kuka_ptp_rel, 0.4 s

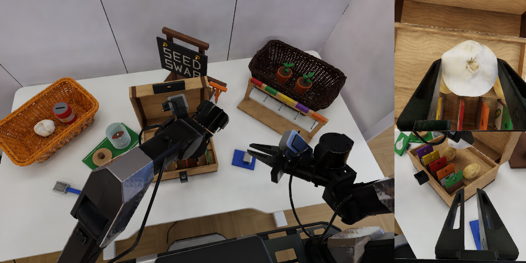R joints 12 91 -5 -63 36 -13, 262 -179 183, 62 72 -31, 76 -65 0, 16. L joints -50 141 -117 43 32 -52, 385 -10 124, 63 8 -77, 13 -99 0, 60. Camera 45 7 757, 46 -9 -89, -18 -98 0

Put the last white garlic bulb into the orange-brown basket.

R: GRIP(15.0)
L: PTP_REL {A1 4.62, A2 -7.82, A3 12.85, A4 -4.98, A5 -2.13, A6 0.83}
L: GRIP(19.0)
